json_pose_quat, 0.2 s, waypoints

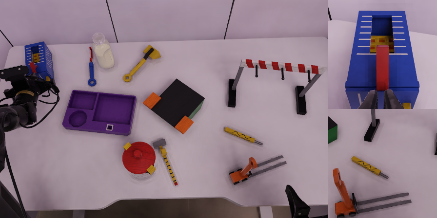R 99 -284 259, 86 12 -49, 13 -99 -2, 100. L 490 438 91, 85 22 -48, 24 -97 -1, 4. Camera -6 7 850, 44 2 -90, -1 -100 -3
{"right": {"position": [0.099, -0.284, 0.259], "rotation": [0.041, -0.863, -0.049, -0.501], "gripper": 0.100}, "left": {"position": [0.490, 0.438, 0.091], "rotation": [0.066, -0.855, -0.103, -0.504], "gripper": 0.004}}

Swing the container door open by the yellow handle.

{"left": {"position": [0.474, 0.429, 0.093], "rotation": [0.054, -0.880, -0.105, -0.460], "gripper": 0.008}}
